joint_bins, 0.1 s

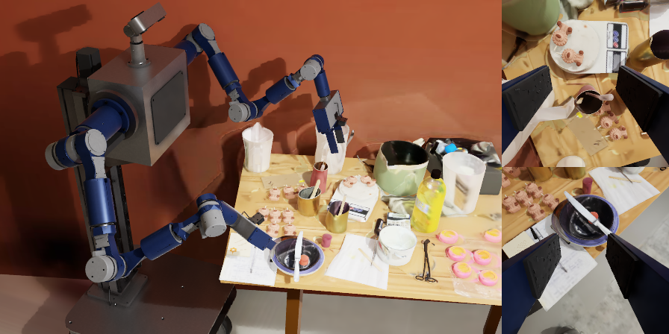R joints -61 56 74 -107 66 88 -28, 475 -205 165, 32 55 -77, 87 -50 0, 45. L joints -136 -114 90 -88 22 116 2, 565 304 207, 32 -3 -95, -7 -100 1, 65. Camera 872 -1410 1286, -28 78 -56, 94 34 0

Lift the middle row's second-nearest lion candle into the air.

128 128 128 128 128 128 128 136 133 126 134 114 131 132 133 190
